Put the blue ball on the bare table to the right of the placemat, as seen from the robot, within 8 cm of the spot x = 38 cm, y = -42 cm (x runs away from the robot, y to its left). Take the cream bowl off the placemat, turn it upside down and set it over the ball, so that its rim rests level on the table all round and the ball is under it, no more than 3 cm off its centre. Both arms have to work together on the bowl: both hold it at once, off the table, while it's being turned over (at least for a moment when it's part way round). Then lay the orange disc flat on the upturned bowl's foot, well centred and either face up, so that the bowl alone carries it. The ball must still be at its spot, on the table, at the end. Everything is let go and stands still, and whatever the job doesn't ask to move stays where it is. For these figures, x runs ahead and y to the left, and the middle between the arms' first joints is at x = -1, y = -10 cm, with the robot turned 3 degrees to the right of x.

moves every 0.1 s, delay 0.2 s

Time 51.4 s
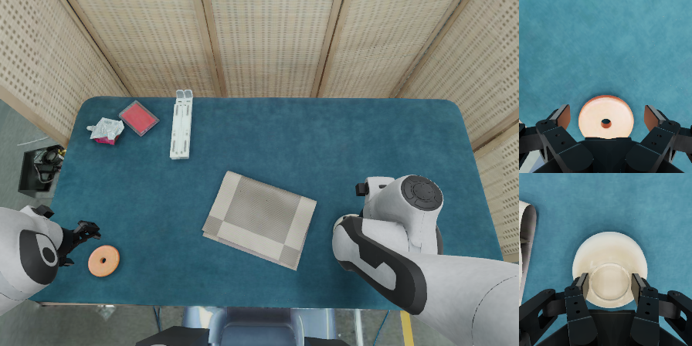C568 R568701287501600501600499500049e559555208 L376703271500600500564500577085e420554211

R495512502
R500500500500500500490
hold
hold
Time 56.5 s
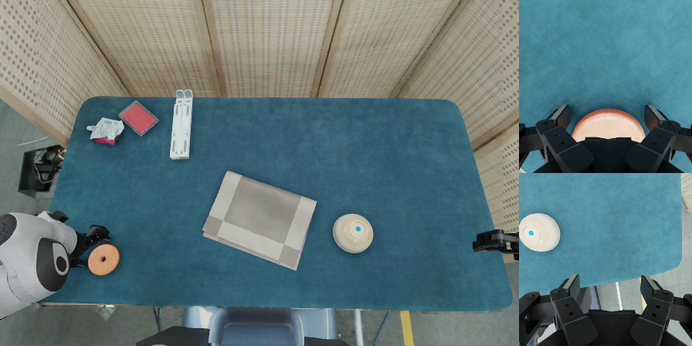C568 R618649266501600500598499481070e563555163 L375717271501600500564500577084e406560220

R500493497
R499497499
hold
R498501500
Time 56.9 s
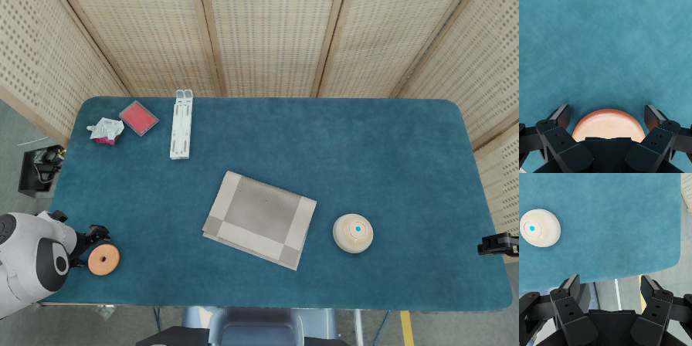C568 R618646265501600500599499483070e563556162 L375717271500600500564500577084e406560220

R498501500
R498501500
R498501500
R498501501
R498501501
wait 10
L503501498
L506502496
L508502495
L509502495
L509501496
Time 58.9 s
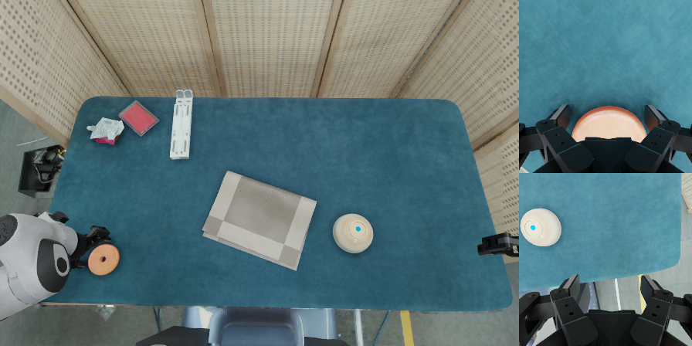C568 R618646265501600500599499484070e563556161 L376718270501600500564500577084e406560220

L508500496
L507500497
L504499499
L502500501
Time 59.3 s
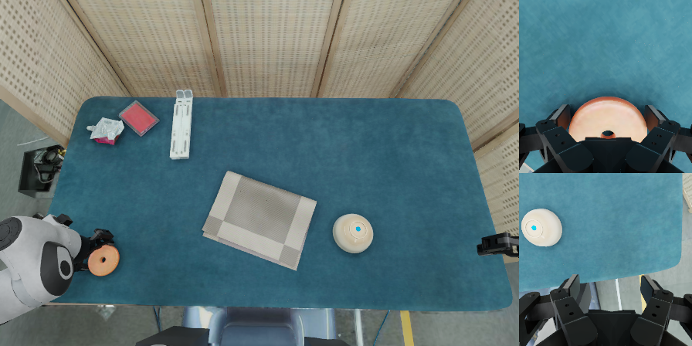C568 R618646265500600500599500483070e563556161 L379718268501600498565500576084e407560220

L501500502
L500500503
L500500504502499501460
L500500504502499501460
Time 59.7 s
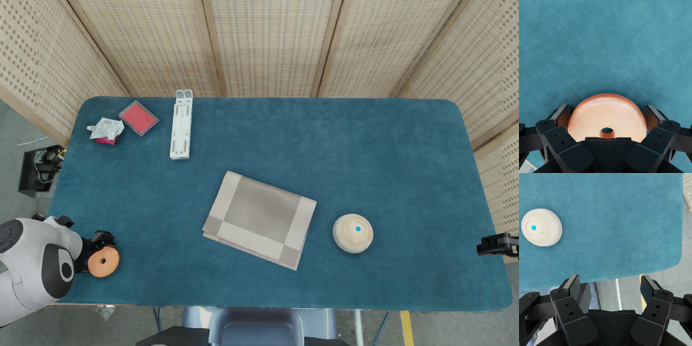C568 R618646265500600500599500483070e563556161 L379718267501600498565500576084e408559219

L500500504502499501460
L501501503502499501460
L501501503502498501460
L501501503
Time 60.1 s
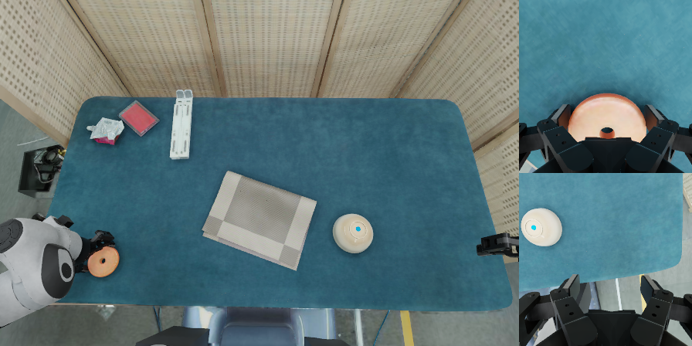C568 R618646265500600500599500483070e563556161 L379718267501600499565500576083e408559219

L501501503
L500501503
L500501503
L500501503
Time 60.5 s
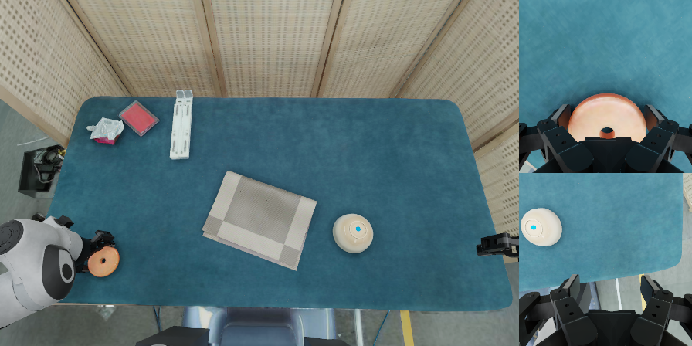C568 R618646265500600500599500483070e563556162 L379718267501600499565500576083e408559219

L500501503
L501501503
L501501503
L501502502
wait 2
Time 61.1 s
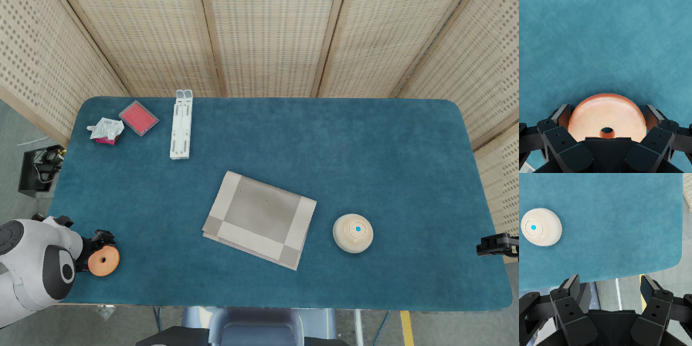C568 R618646265500600500599500483070e563556162 L379718268500600500564500577083e408559219

hold
hold
hold
hold
hold
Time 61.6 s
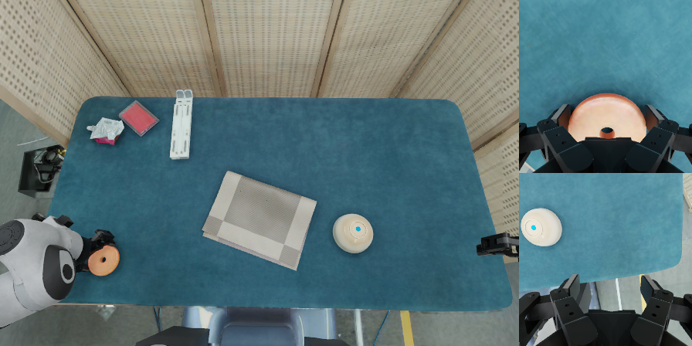C568 R618646265500600500599500483070e563556162 L379718268500600500564500577083e409559219

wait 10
L504490500
L507477501
L514456501
L518434499499502500490
L527421495499507501490
L520433490500507503490
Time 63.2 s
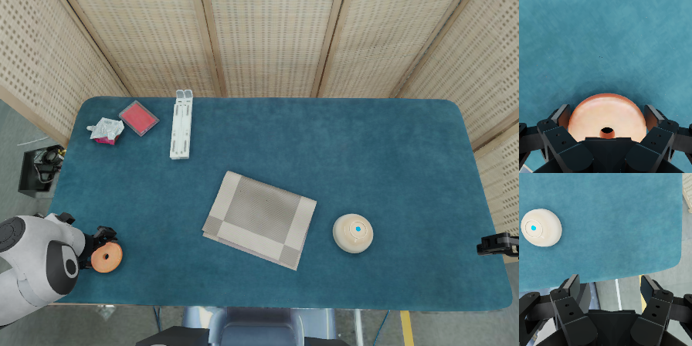C568 R618646265500600500599500483070e563556162 L383715271502600501563498578083e412558217

L529435488500510503490
L539453487500513502490
L548466489500517500490
L552475492500519499490
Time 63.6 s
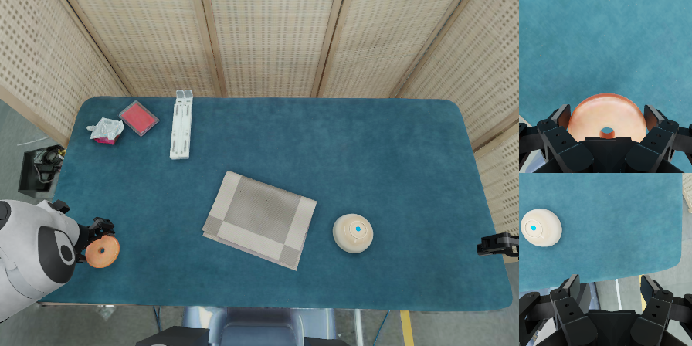C568 R618646265500600500599500483070e563556162 L389697272500600500567500574083e430552204

L553484493500520499490
L552488493500520499490
L548491494500519499490
L548492493500520499490
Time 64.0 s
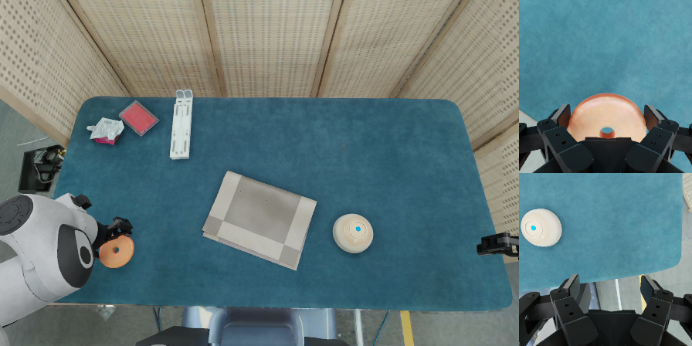C568 R618646265500600500599500483070e563556162 L403692273499600500579501561083e440552195

L548492494500521499490
L545492494500520499490
L546491494500520499490
L546491494500520499490
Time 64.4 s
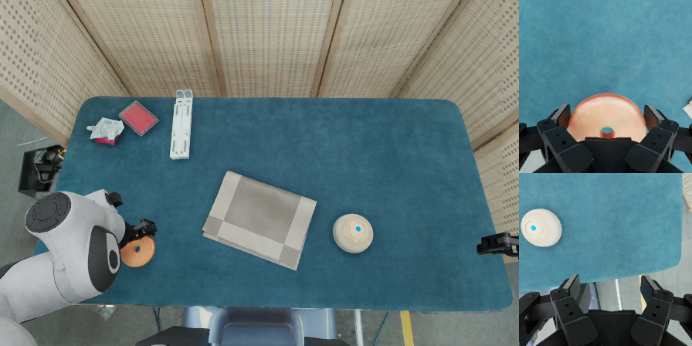C568 R618646265500600500599500483070e563556162 L418692274499600500589501545083e443552191

L544492493500520499490
L545492494500520499490
L546492494500520499490
L544492495500519499490
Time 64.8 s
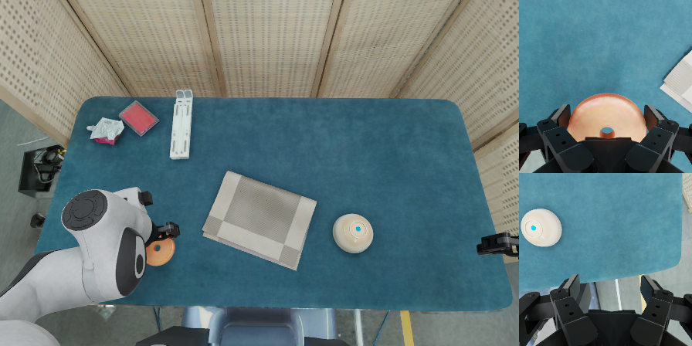C568 R618646265500600500599500483070e563556162 L433692275499600500597501525083e444553188

L545491498500520499490
L546490501500521498490
L545491502500520498490
L547492502499520498490
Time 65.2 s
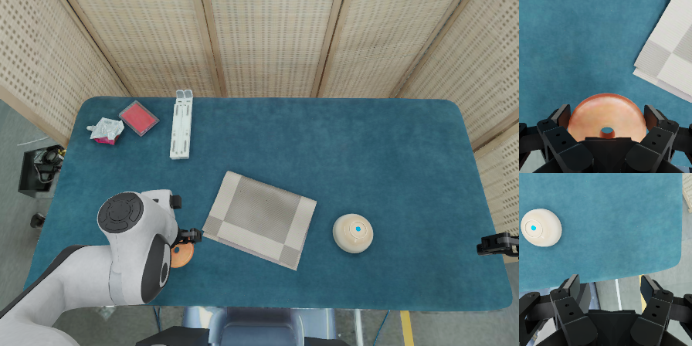C568 R618646265500600500599500483070e563556162 L445692275498600500600502509083e444553187

L549494502498520497490
L548497502497520497490
L550498502496520497490
L551500502496521498490e505500519
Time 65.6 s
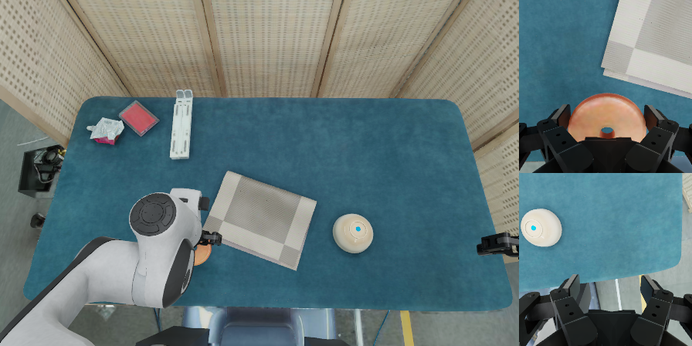C568 R618646265500600500599500483070e563556162 L458690276498600503599503490083e445553186

L549500502496520498490
L549500503496521499490
L547500504496521499490
L544499505496521499490
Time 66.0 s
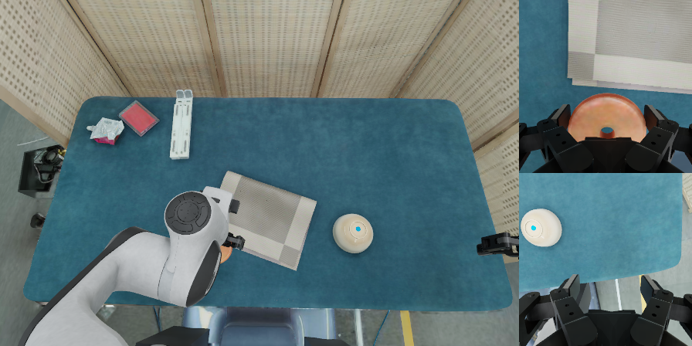C568 R618646265500600500599500483070e563556162 L473690277499600503596502472083e446553190

L545500505496521499490
L547500505496522500490
L546500504496521500490
L548500504496521500490
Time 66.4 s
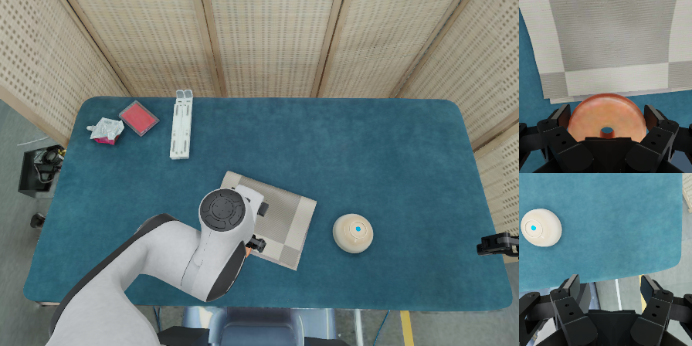C568 R618646265500600500599500483070e563556162 L488690279499600503588502452083e446553198

L548500504496520500490
L545500504496519500490
L546499504496518500490
L547499503496519501490
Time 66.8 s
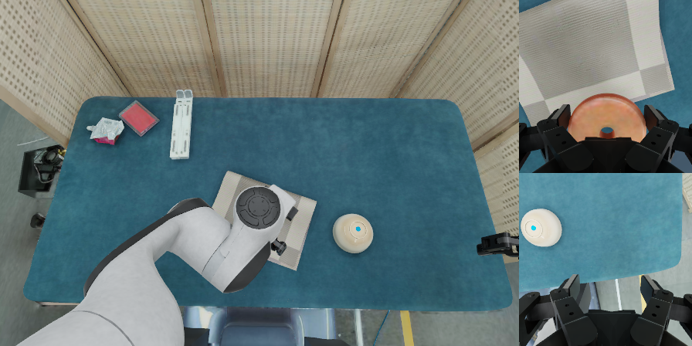C568 R618646265500600500599500483070e563556162 L500690280500600503577502436083e446554206

L545499503496518501490
L547498503496518502490
L548498503496519502490
L546498504496518502490
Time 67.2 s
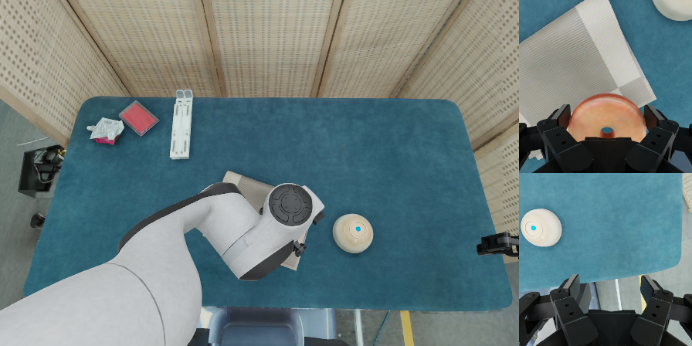C568 R618646265500600500599500483070e563556162 L515690281502600503562501421083e445556218

L546498506497518502490
L546498508497519502490
L543497508497518503490
L545497509497519503490
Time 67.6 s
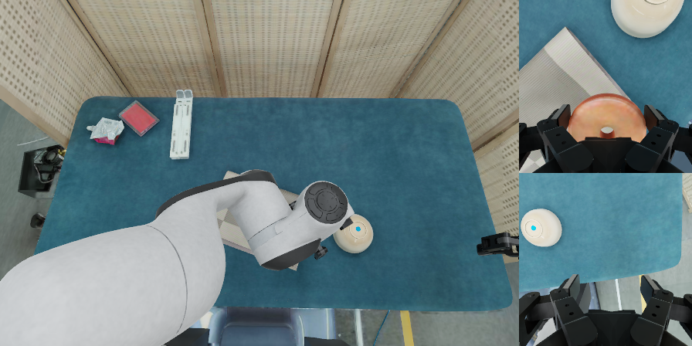C568 R618646265500600500599500483070e563556162 L528691281502600502548501413083e446560227

L546496510498521503490
L544495511498521502490
L545495511498521502490
L546495511499521502490
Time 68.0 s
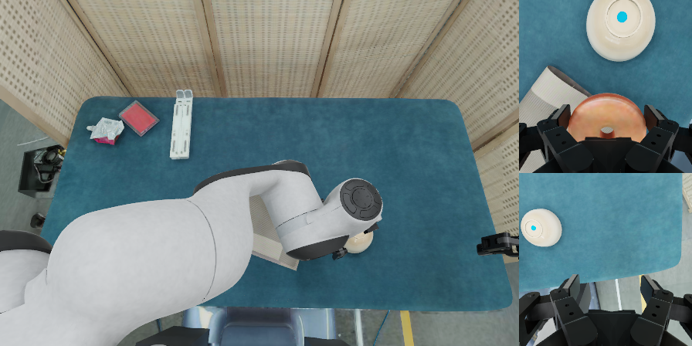C568 R618646265500600500599500483070e563556162 L541691282502600501533500406083e451566237

L546495512499521503490
L546499512499518503490
L543502512499515503490
L538504512499512502490
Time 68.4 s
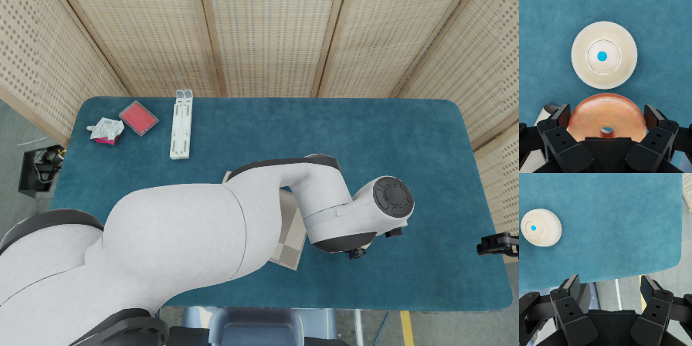C568 R618646265500600500599500483070e563556162 L555692283502600501515500401083e457573243

L531503511499510502490
L524499511499509502490e519517505
L518496512500507502490
L514493512500505502490
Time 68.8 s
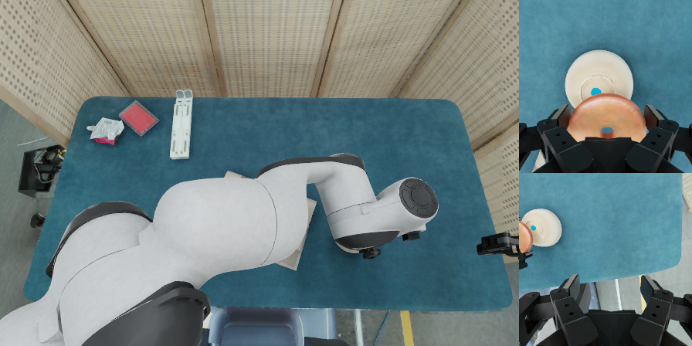C568 R618646265500600500599500483070e563556162 L566697284501600500506500400083e464581248

L512491510500504502490
L510489509500504501490
L510489509500504501490
L509490509500504501490
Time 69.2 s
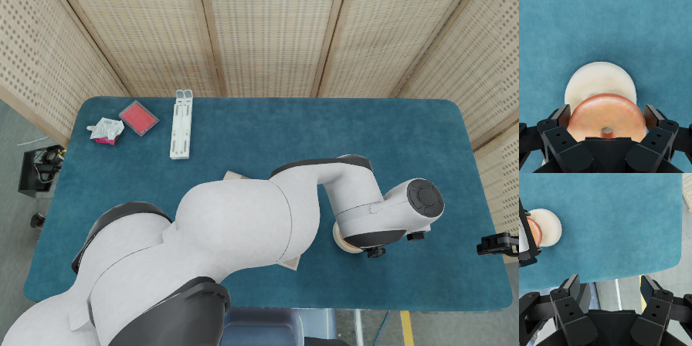C568 R618646265500600500599500483070e563556162 L570701285501600500504500400083e468586249

L509490509500504501490
L508489509500504502490
L506487509500504502490
L504485509500504502490
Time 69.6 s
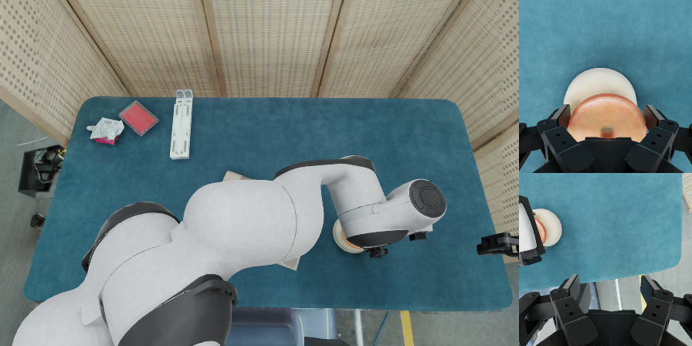C568 R618646265500600500599500483070e563556162 L572703285501600499504499400083e470588250

L503484509500504501490
L502484509500504501490
L501484509500503501490
L501484509500503501490
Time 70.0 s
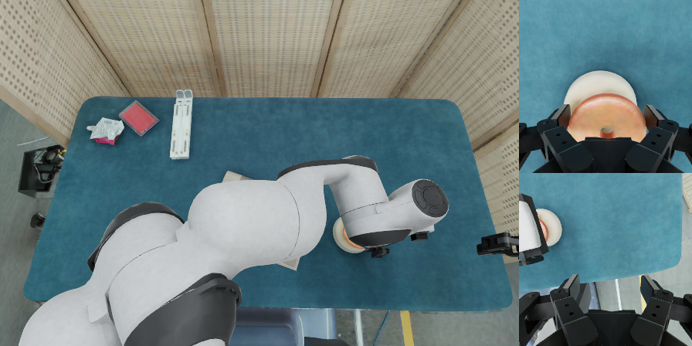C568 R618646265500600500599500483070e563556162 L573703285501600499503499400083e471589250

L501484508500503501490
L501484508500503501490
L501484508500503501490
L501484508500503501490
L501484508500503501490
L501485507500503501490
L502488503
L501492499
L500496497
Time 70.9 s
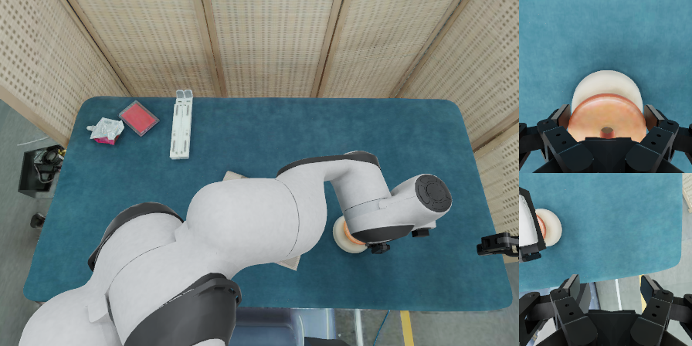C568 R618646265500600500599500483070e563556162 L573700287500600500501500400083e471589250

L499497496
L499497496
L499497496
L499497496
L499497496
L499497497
L499497498
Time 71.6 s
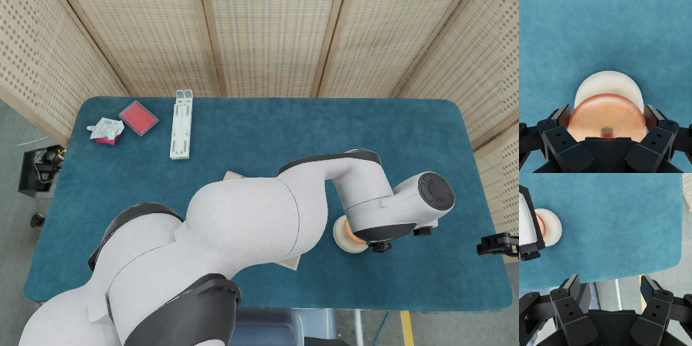C568 R618646265500600500599500483070e563556162 L573700288500600500501500400083e471589250

L499498499
L499498499
L499498499
L500500500
L502503501
L502504501
L503507502
L504510502
L504511502
L504513502
